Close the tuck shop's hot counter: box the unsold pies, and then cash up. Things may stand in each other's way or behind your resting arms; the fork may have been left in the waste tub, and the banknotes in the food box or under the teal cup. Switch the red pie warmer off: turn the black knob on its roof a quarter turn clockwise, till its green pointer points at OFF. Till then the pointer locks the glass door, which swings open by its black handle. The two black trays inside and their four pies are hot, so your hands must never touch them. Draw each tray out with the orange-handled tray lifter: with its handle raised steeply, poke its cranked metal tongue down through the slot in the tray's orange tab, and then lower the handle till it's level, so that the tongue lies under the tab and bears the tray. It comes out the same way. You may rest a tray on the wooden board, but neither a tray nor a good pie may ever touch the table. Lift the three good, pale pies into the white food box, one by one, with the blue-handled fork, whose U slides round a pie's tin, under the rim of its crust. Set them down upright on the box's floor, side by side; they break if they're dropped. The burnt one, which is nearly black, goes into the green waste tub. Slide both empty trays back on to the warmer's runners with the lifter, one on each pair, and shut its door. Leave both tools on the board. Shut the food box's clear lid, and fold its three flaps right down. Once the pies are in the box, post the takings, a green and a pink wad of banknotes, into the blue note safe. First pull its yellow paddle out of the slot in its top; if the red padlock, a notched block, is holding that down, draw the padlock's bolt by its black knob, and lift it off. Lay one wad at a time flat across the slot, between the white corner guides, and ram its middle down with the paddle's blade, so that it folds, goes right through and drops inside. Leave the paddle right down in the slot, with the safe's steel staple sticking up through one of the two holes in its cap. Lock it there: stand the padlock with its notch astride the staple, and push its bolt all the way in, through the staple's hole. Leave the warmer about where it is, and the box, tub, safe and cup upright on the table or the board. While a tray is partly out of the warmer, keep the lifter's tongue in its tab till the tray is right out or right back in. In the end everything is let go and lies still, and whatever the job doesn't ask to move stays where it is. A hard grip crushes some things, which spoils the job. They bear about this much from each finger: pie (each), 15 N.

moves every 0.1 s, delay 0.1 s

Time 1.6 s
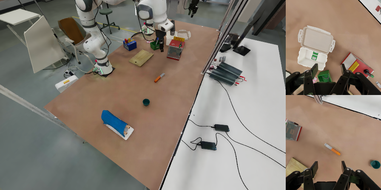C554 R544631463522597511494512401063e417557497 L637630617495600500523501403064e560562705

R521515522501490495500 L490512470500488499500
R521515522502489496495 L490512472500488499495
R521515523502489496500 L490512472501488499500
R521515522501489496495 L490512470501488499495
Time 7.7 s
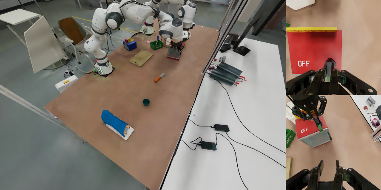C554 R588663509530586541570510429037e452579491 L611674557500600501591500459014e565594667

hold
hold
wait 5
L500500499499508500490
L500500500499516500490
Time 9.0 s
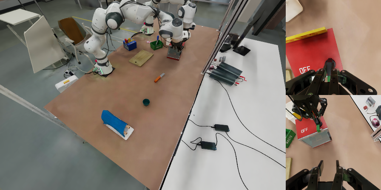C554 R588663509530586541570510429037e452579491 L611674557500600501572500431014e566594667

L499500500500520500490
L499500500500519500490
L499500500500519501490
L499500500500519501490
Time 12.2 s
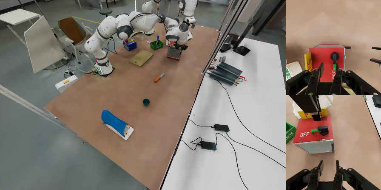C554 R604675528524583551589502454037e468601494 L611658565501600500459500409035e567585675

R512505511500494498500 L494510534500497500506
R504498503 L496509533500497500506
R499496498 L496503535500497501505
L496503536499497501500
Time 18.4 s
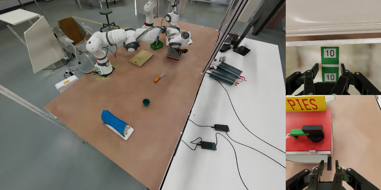C554 R612693541524582552591500458025e476632504 L606721659500600500484500401064e562562709

R500500501500500500475 L501505500
R501502499500501500484e500499500 L501503500
R500503499500500500489 L501502500
R500503499500500500489
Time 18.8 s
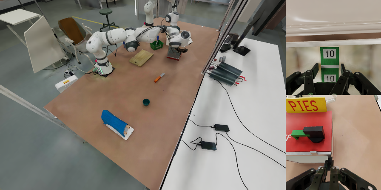C554 R612692541523582552591500459011e476631504 L606722659500600500484500401064e563562708

R500502499500500500489e500498500
R500502499e500495499
R500503499
R500503499
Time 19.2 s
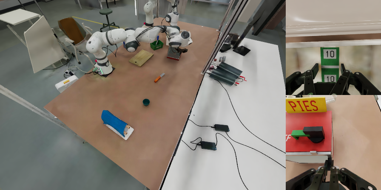C554 R612692541523582553591501459011e476631504 L607722659500600500484500401064e563562708

R500502499
R500502499
R500503499
R498502495500504500490 L500499500
R497502493500505500490
R493503488499509500490
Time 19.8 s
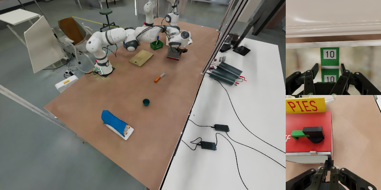C554 R611692541525582552590501455011e475625502 L607723659500600500484500401064e563563708

R490502484499512500490 L499499500501499500477
R487502481500515500490 L499499500501500500477
R483502478500517500490 L500499500500500500480
R480502477500518500490 L500500502500500500489
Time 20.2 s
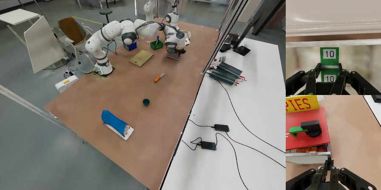C554 R607692535535582546580501439011e470606497 L606722658501600500484501401049e563562708

R477502477499520500490 L500500501500500500491
R476502478499520500490 L499500499500500500491
R477502483500517500490 L499485500500500500478
R480502486500514501490 L500470500500500500478
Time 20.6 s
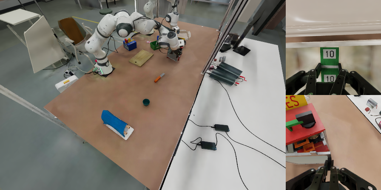C554 R599692528546582535561499421011e464593497 L607721659501600500484500401049e560561709

R481502487500513501490 L499459501500500500478
R481501488500514501490 L498461501
R480501489500514501490 L498466500
R480501489500514501490 L500465500
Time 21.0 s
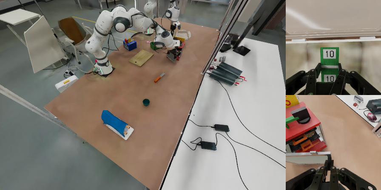C554 R593692525551582527546500411011e459586500 L607705659501600500484500401049e547556716

R480501490500514501490 L500463500
R479501490500514501490 L499463500
R479501490500514501490 L499464499
R476501491500517501490 L499479499
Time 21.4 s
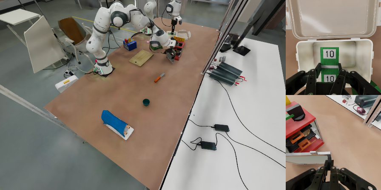C554 R586692524555582517530500405011e455580507 L607690659501600500484500401049e537554721

R472501491500520501490 L499494500
R470501493500521500490 L499504500
R470501495500520500490 L501501499
R471501497500521501490 L501499499
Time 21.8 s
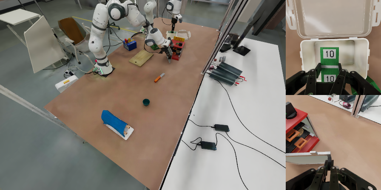C554 R576692523558581503504500400011e448576520 L606689659501600500484500401049e534553722

R471501498500521501490
R471501501500521501490
R472501502500521501490
R473501504500521501490
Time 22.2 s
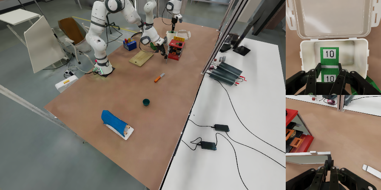C554 R565692525556582487477500403011e438576540 L606689659501600500484500401049e534553722

R474501506500521501490
R476501508500521500490
R479501508500519500490
R485501505500514500490
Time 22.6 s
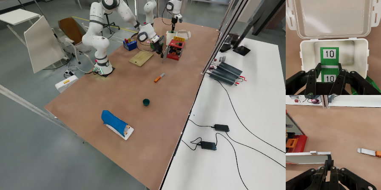C554 R556692530551581472453499412011e426583559 L606689659501600500484500401049e534553722

R489501504501511501490
R490501504502511501490e488508511
R490501505502511501490
R492501503502508500490
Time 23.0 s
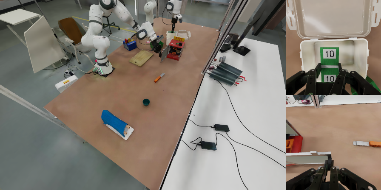C554 R552692532547581465442499419011e419588567 L606689659501600500484500401049e534553722

R494501502502507500490
R494502502502507500490
R493501504502508500490
R493501504502508500490
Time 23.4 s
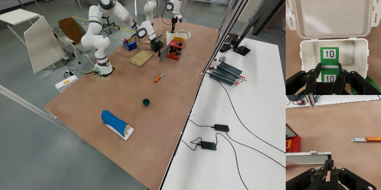C554 R550692534544581462436499423011e416591570 L606689659501600500484500401049e534553722

R495502502502506500490
R497501500502504500490
R498502499502502500490
R498502499502502500490
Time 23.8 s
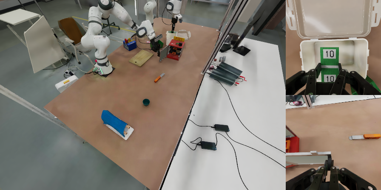C554 R549692535543581460434498425011e414593572 L606689659501600500484500401049e533553723

R499502499502502500490
R499502499502502500490
R499502499502502500490
R499502499502502500490
R499502499503502500490
R499502499503502500524 L498485498
R499502499503502500524 L497470497
R499502499502502500523 L495459496
R503493495502502498514 L497476498501501501490
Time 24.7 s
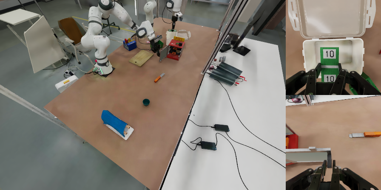C554 R548694536542582461433499425029e415593572 L605679658501600500484500401049e529553725

R501494496501501499505 L488492490500503501490
R499498499 L479499481500504501490
L482496483
R494486504 L487497489501501499490
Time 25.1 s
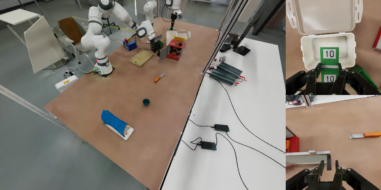C554 R549692535543582461433500426034e413592572 L598676652500600500479500402049e524553727

R487474510 L490500490500502500490
R481467515 L483501484500503500490
R487481509 L488501489
R493481501 L490501491500501500490
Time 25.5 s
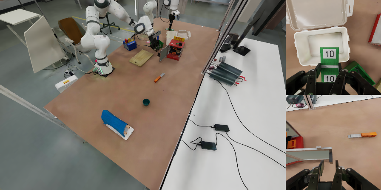C554 R543682540543582462433501426034e406589571 L593676648500600500476500403049e523553727

R496474499500500501500 L488500488500502500490
R491463504500499501500 L482500483500503500490
R491476492501491504500 L478500480500503499490
R495493474501485505500 L476501478500504500490
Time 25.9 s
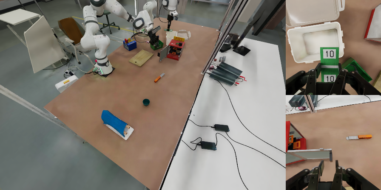C554 R541671541543583464437498422034e402582566 L586676643500600500472500404049e522554727

R500504461503483506506 L473501475500504500490
R501503465504482506506 L475501475500504500490
R500504470503482506507 L475501476501504500490
R500506469502482505500 L474501476501504500490
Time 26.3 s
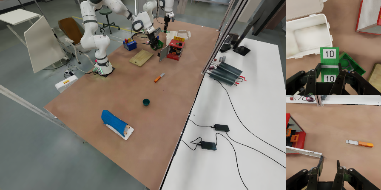C554 R540673525542588478459498409041e407568549 L575676633500600500466500406049e523554726

R501507468502483504500 L474501476500504500490
R501506469503483504500 L475501477500504500490
R501508469503482502500 L475501476500504500490
R501508470503482501500 L474501475500504500490
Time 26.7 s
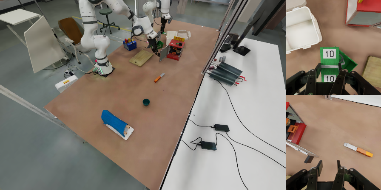C554 R540676512541591492483499401043e414560528 L563676624500600500460500409049e524554723

R501510473503484499505 L475500475501504499490
R501506482502490499505 L486500486
R502506485501490498500 L486500485500502499490
R502505491501492498500 L494501492
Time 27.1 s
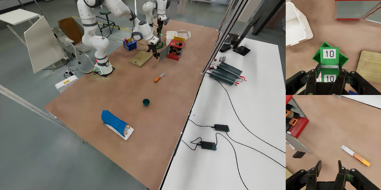C554 R540679504542591502502502400048e418557513 L555676617500600500456500410049e526554719

R503506483502492497500 L483501484500503500490
R502504488502492497500 L491501490
R502508483503490497500 L484501483501503500490
R502506487501492497500 L492501491
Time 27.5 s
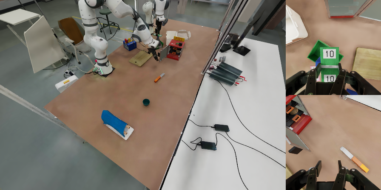C554 R539682497545589510514504401048e420558513 L550676613500600500452500412049e528554717

R503508483503490496500 L483500484500502500490
R502506490502492496500 L492500491
R503509481503490494500 L484500484500503499490
R504511477503487492500 L480501481500504499490
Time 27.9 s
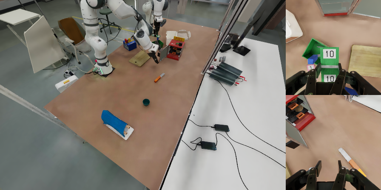C554 R540684491548586519528505404048e425560512 L544676608500600500449500414049e531555713

R504516473505485490500 L472501473500504500490
R505515471506485490500 L473501475501504500490
R505514475506485490500 L477501476501504500490
R504515475505485490500 L475500475500504499490
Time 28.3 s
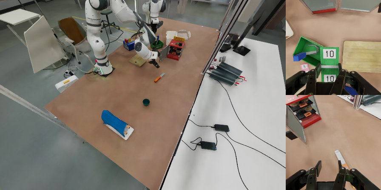C554 R540691480553577536549507413048e434564510 L532676599500600500443500418049e535557706

R503516473505485490500 L474500475500504499490
R503515474505485490500 L474503476500504500490
R504515474505484490500e534526474 L475505475500504500490
R504516474505485490500e533530469 L479514478500503500490
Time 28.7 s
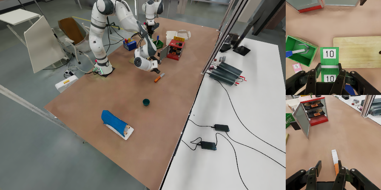C554 R540697470554566553568503427048e447573503 L521677590500600500438500422049e540560697

R503516473505485491500 L481521480500503499490
R502509484503491495500 L488529486
R503503496501497499500 L493533489
R502498504 L498535494
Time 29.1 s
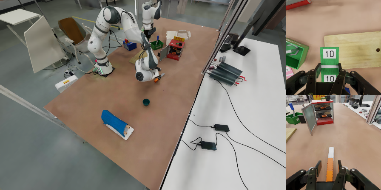C554 R541701463552558563577500436048e456582495 L514688585500600501436500424049e543566686

R500499502 L500535496
R498501498 L500536497
L501534497
L500521497
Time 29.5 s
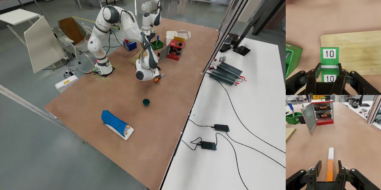C554 R541701463552559562577500436048e455581495 L514702584500600501436501424049e546571680

L500517497
L501516497
L500522498
L500517497
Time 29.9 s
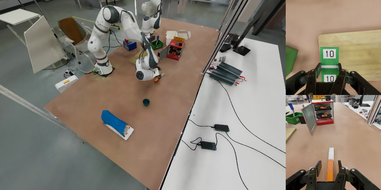C554 R541701463552559562577500436048e455581495 L514710585500600501436501424049e546574676

L501510497
L500507497
L499510498
L500510497
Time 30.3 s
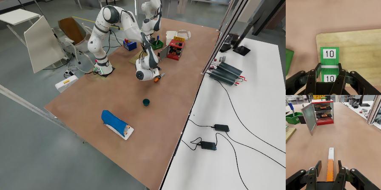C554 R541701463552559562577500436048e455581495 L514714585500600500436501424049e547577673

L501508497
L500507497
L499508498
L500506498
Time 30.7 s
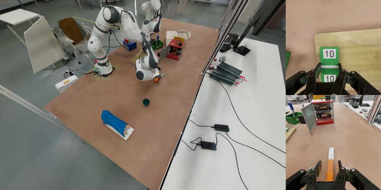C554 R541701463552559562577500436048e455581495 L514717584500600500436501424049e547578672

L501503498
L500501497
L500500498
L500501498
hold
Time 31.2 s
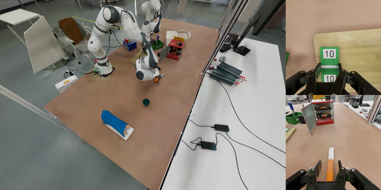C554 R541701463552559562577500436048e455581495 L514717584501600500436500423050e547579671

hold
hold
hold
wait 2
R504513506 L500500500500501500514
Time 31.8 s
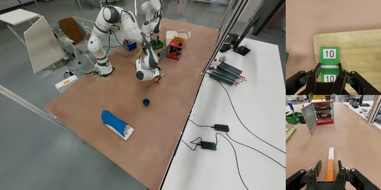C554 R541701463552559562577500436048e456583495 L514718584501600500436500423050e547579671

R508525512 L500500500500501500511
R510534515500501500500 L499500500500500500511
R509532511
R505520504 L499485500
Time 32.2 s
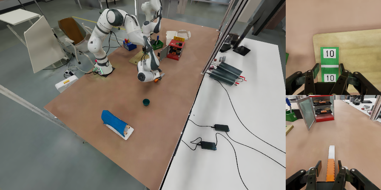C554 R543713468551559562577501436048e460587496 L514717584501600500436500424060e547578672

R502513500 L500470500
R501510498 L501458502
R501506499 L501472503
R501504500 L499477503
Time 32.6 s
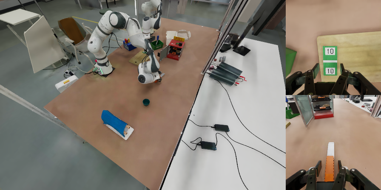C554 R544718468551559562576501436048e462591496 L514704583501600499436500423060e546573677

R501501500 L499474502
R501500500 L500461502
L500471502
R500501500 L504479508501507501500
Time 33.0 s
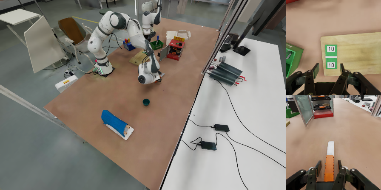C554 R544718469551559562576501436048e463592496 L514692584501600499436500424060e544568684

R500502499 L511479513501513501500
L512476513501510501500
R501501501 L512482517501513500500
R501501501 L511494519501518501500
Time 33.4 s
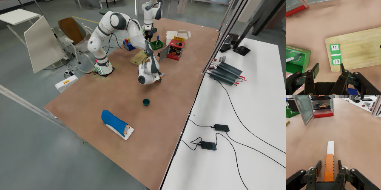C554 R544719468552559562576501436048e463592495 L518685588501600500423501437060e543563692

L519495522500519501500
L519490521499519500500
R501501500 L516490522500519500500
L516492521500519501500
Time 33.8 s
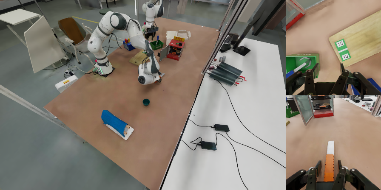C554 R544719468552559562576501436048e463592495 L527682596501600500408501461060e540559700

L518492521500519501495
L517492521500520501495
L516491521500520500500
L517492521500519501500
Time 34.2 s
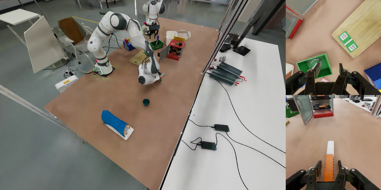C554 R544719468552559562576501435048e463592495 L534679604501600500400501490055e533556709

L518492521500519501500
L518491521500519501500
L517491521499519500500
L517491521499520500500
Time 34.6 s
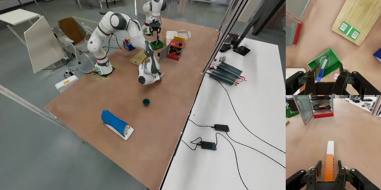C554 R544719468552559562576501435048e463592495 L542676612501600500402501519055e525554717

L515493520500518501500
L512493516500514501500
L509494512500512501500
L505496507500507500500
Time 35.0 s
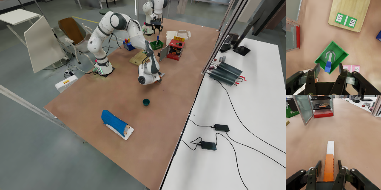C554 R544719468552559562576501435048e463592495 L549674618501600500409501540055e521554723

L503497506500505501495
L504497506500506501495
L505497508500506500500
L504496507499505500500
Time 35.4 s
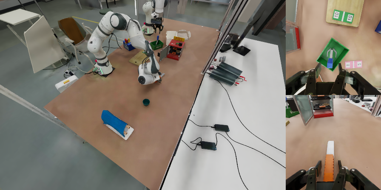C554 R544719468552559562576501435048e463592495 L551673621500600500412500548050e519554725

L502497505499505500500
L504497505500505501500
L503498505500505501500
L501498503
